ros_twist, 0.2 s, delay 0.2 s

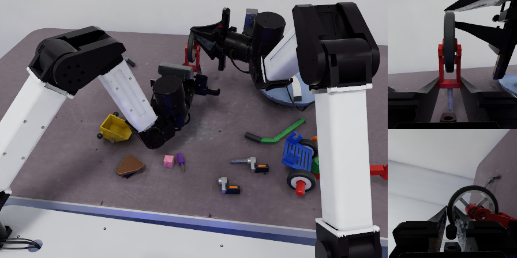R 484 4 200, 31 95 10, 21 4 -98, 12. L 484 12 101, 99 -6 12, -5 -100 -5, 34. Camera -250 -122 550, 74 13 -66, 17 -99 -1

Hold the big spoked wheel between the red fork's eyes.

right_twist: {linear: {x: 0.002, y: -0.002, z: -0.014}, angular: {x: 0.00, y: 0.00, z: 0.00}}
right_gripper: {position: 0.000}
left_twist: {linear: {x: 0.000, y: 0.000, z: 0.000}, angular: {x: 0.00, y: 0.00, z: 0.00}}
left_gripper: {position: 0.020}
